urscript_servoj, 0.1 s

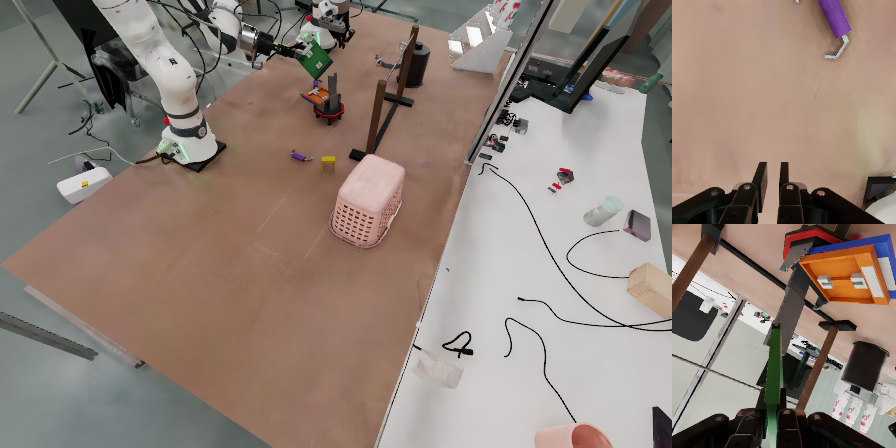R joints 67 -14 18 -160 -105 124 -60, 221 -91 263, 86 41 -29, -50 74 -44, 12. L joints -34 -16 -21 -153 6 126 33, 233 276 172, 0 27 -96, -100 0 0, 14. Camera 861 -1149 871, -22 54 -81, 89 44 6
servoj([1.1715, -0.2465, 0.3076, -2.7895, -1.8368, 2.1669, -1.0485]) # right
rq_move(221) # right
servoj([-0.5866, -0.2730, -0.3718, -2.6763, 0.1003, 2.1914, 0.5781]) # left
rq_move(214) # left

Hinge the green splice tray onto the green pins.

servoj([1.1548, -0.2346, 0.2824, -2.7415, -1.7930, 2.2717, -1.2626]) # right
rq_move(255) # right
rq_move(215) # left
